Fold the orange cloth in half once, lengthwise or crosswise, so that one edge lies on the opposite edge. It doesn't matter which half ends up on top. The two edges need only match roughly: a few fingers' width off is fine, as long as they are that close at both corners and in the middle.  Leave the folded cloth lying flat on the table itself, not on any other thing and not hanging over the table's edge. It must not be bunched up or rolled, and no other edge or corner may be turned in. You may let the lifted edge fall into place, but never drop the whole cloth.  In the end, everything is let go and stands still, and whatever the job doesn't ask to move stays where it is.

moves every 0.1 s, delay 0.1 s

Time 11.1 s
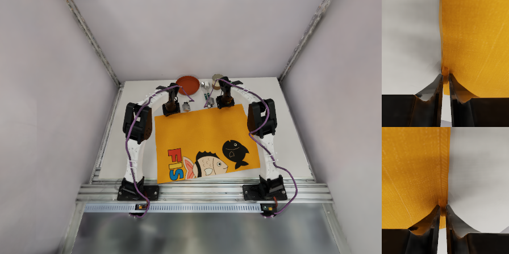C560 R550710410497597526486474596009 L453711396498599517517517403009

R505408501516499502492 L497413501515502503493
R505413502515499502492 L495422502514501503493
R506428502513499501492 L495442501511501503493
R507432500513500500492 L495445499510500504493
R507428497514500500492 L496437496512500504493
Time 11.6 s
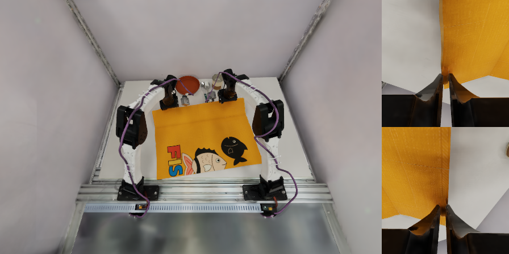C560 R550693411494593535487464593009 L453693397498596527517527405009

R509416483516500500492 L498424482514500505493
R509420484515500501492 L497428484514500504493
R510417474516500501492 L498427473514500503493
R509429471514500500492 L497447464509498503493
R509445461509500499492 L498462454505498503493
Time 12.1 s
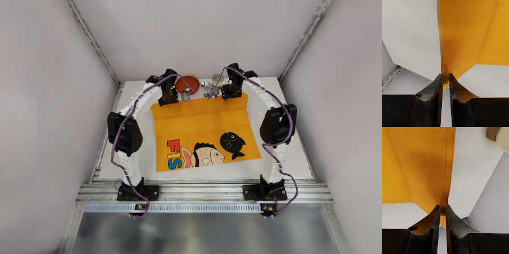C560 R552676404492590543487456589009 L455674391497592540513540409009

R509448460508500499492 L498466453503497503493
R509451459508501499492 L498468452504497502493
R510455455507501499492 L498470451504497502493
R511459453506502499492 L498474449503497502493
R511464452506502500492 L499478448503497502493
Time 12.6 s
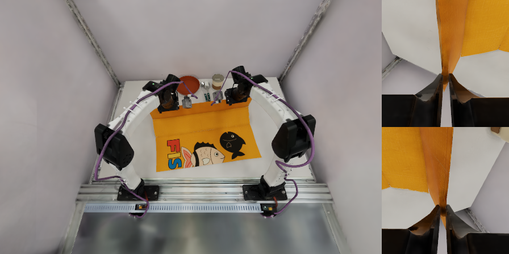C560 R554668388492589545485454588009 L457666375495591542512542410009

R511469451506502500492 L499482449503496501493
R511474450506502500492 L499487448502496501493
R511478450506502500492 L498491449502496501493
R511482451506502500492 L498495449501496501493
R510485453505502501492 L498498450501497501493
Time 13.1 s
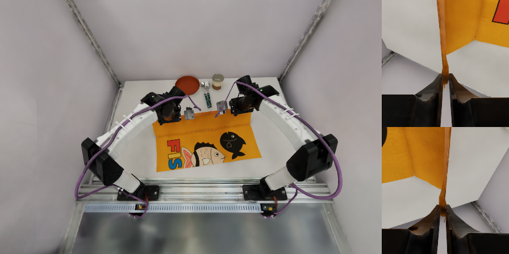C560 R557665370492589545485454587009 L460664357495590543512543411009

R510492454505502501492 L498503451501496501493
R510497456505502501492 L497507453501496501493
R510502457505502501492 L497511455501496501493
R509505461506502501492 L496515458501496500493
R508508465506503501492 L496518460501496500493
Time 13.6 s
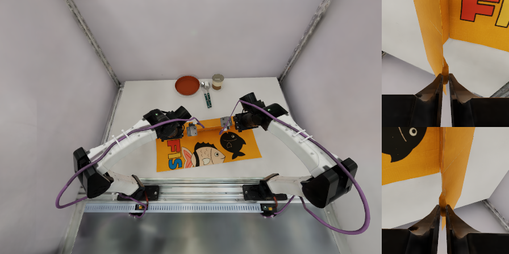C560 R560670352493590544485456588009 L463669339495591541511541410009

R507510468507503501492 L495520464502496500493
R507516472506503501492 L495523468502495501493
R508523473504502500492 L495527471502496501493
R508527475502502500492 L495530473500496501493
R508523479 L495525478498497501493
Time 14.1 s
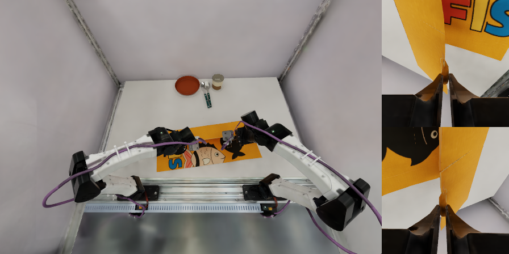C560 R561677342491586551486448584009 L464679328495589545513545412009

R507523481498502499491 L494525481496497501492
R507519485 L494523484496498501492
R506512490502502500492 L493521486498498502492
R505506495505503500492 L493517488499498503493
R504502498506502500492 L492513491499498503493
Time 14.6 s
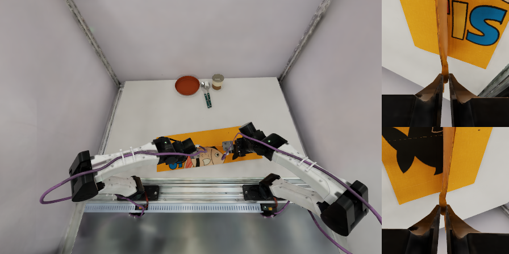C560 R563688335492589544485455588009 L465688323497591542514542410009

R504501499506502500492 L492511493500498503493
R505500501506502500492 L493509493500499503493
R505498501506502500492 L493509493500499503493
R505498501506502499492 L493508494500499503493
R504498501506502499492 L492508495500499503493
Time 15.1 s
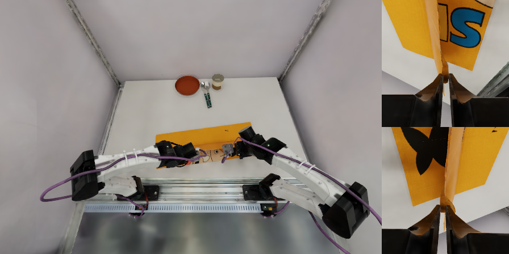C560 R563692333491589544486455588009 L465692321496591541515541410009

R504495502506502499492 L492505495500499503493
R504493503506502499492 L492503496500499503493
R505490504506502499492 L492501497500499503493
R505490504506502499492 L492501497500499504493
R505490504506502499492 L491501497500499504493
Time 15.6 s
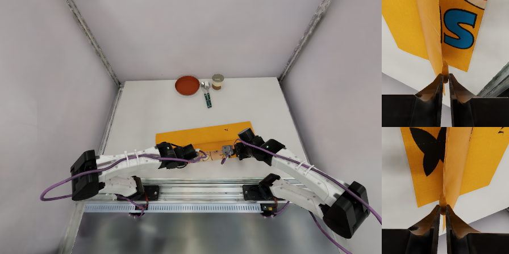C560 R563693333492589544486455588009 L465693321497591541515541410009

R505490504506502499492 L491501497500499504493
R505490504506502499492 L491500497500499504493
R505490504506502499492 L491500497500499504493
R504492503505502499492 L491500497500499504493
R504495502503501499492 L491500497500499504493
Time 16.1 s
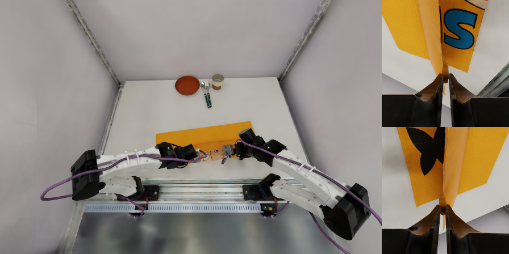C560 R563691333491588547486452587009 L466693321497591541515541410009

R503498502 L490500497500499504493
R503499501 L490499497500499504493
R503499501 L490499498500499504493
R503499501 L490499498500499504493
R503499501 L490499498500500504493
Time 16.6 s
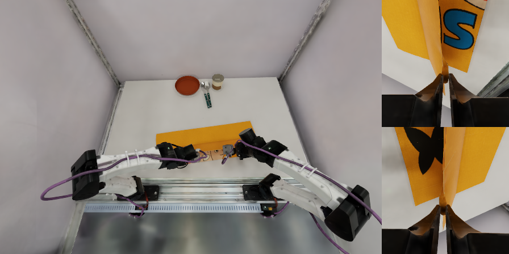C560 R563691333491587548486451586009 L466693320497591541516541410009

R503499501 L490499498500500504493
R503499501 L490499498500500504493
R503499501 L490499498500500504493
R503499501 L490499498500500504493
R502499501 L491499498500500504493
R502499501 L491499498500500504493
R502499500 L491499499500499504493
R502499500 L491498499500499504493
R502499500 L491498499500499504493
R503500500 L491498499500499504493
R503500501501501499519 L491498499500499504520
R502500500501501499519 L491498499500499504520
R502500500500501499517 L492498499500499503518
L502499502
R497501499 L509499504501500495500
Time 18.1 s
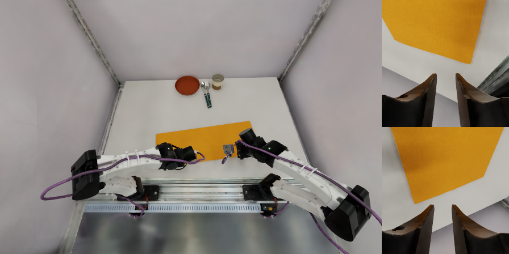C560 R565691334495587550486450586026 L460693319488591540512541410028

R496501498 L512500504502500494500
R495501498499499502500 L513500504502501493500
R495489498498499502519 L514487505502501493518
R495476498498499503519 L514475505502500493518
R494459504498499503523 L515458510502500492523
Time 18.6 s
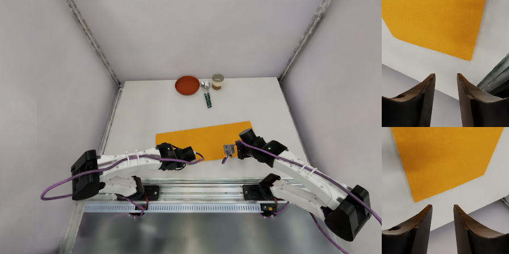C560 R566690333497587549486452586044 L458692318486591539511540409045

R491444511500499505510 L518444517503500490511
R489442524500498504507 L514441530502501491507
R489448532497498503500 L508443541501501493500
R490468524496497502500 L507462533501503495500
R490484513496495503500 L511480520500505496500
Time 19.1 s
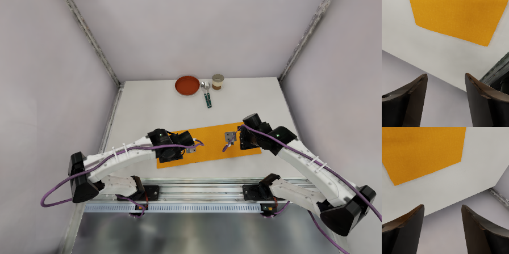C560 R565669344498585552490448585053 L458672328488590541519543412055

R490499500496494503500 L515495507499507496500
R491496496498495505500 L518498505499507495500
R490495498499495506500 L520497506500505493500
R490495499499496506500 L521497506501505492500
R489495499499496506500 L521498507501504492500
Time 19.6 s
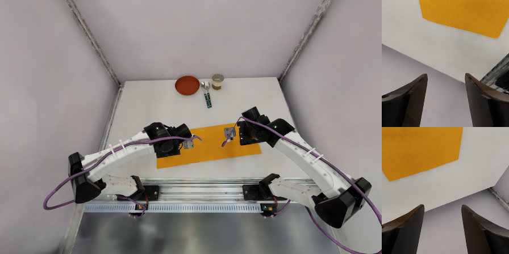C560 R565670344499587550487451586053 L457671328485590540515542410055

R489496499499496506500 L522498507501504491500
R489495500499496506500 L522498507501504491500
R490495500499496506500 L522498507501504491500
R489495500499496506500 L522498507501504491500
R489495500499496506500 L522498507501504491500
R489495500500496506500 L520497506501503492500
R489495500500496506500 L518497506502502493500
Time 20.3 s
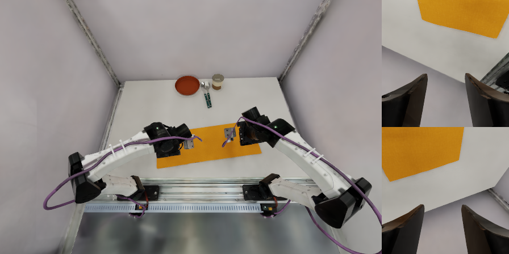C560 R565670344499587549487451586053 L458671328487591539514541410055

R489495500500496506500 L516497506502502493500
R489495500500497506500 L515498506502502494500
R489495500500497506500 L515497506502502494500
R490495501500497505500 L514497506502501494500
R492495501500497505500 L514497506502501494500
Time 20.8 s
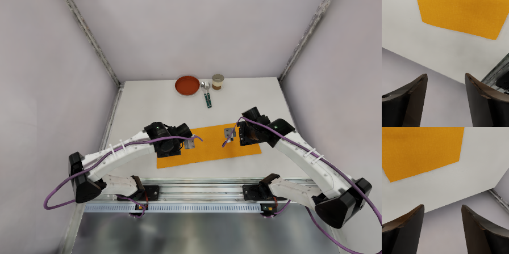C560 R564670343498587549487451586053 L458671328487591539513540410055

R492495501500498505500 L514497506502501494500
R492495501500498505500 L514497505502501493500
R491495501500497505500 L514497505502501494500
R492495501500498504500 L514497505502501494500
R492495501500498504500 L514497506502501494500
R492494501500498504500 L514497506502501494500
R493494501500498504500 L514497506502501494500
R493494502500498504500 L514497506502501494500
R493494502500498504500 L514497506502501494500
R493494502500498504500 L512498505502501494500
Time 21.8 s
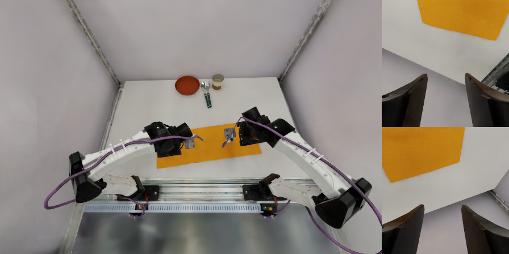C560 R564670343498587548486452587053 L460671329490591540514541410055

R492494502500498504500 L508499503501501496500
R492494502501498504500 L505500501
R493495502501498504500 L502500500
R494497501500498504500 L502500500
R494497501500498503500 L501499500
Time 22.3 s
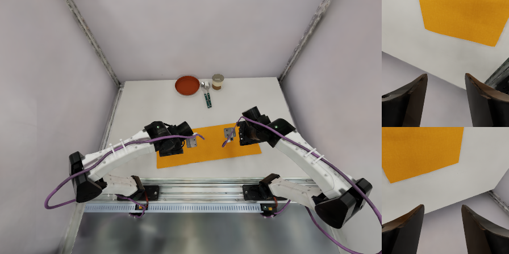C560 R564669343497587549486451586053 L461671329492591540514541410055

R494496501500498503500 L501499500
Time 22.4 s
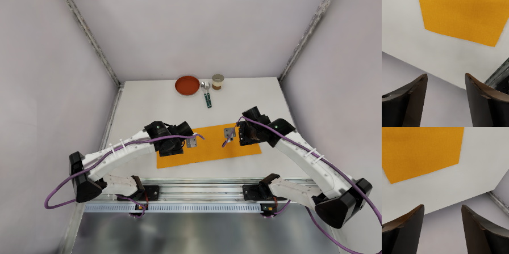C560 R563669343496587548486452586053 L461671329492591540514541410055

done
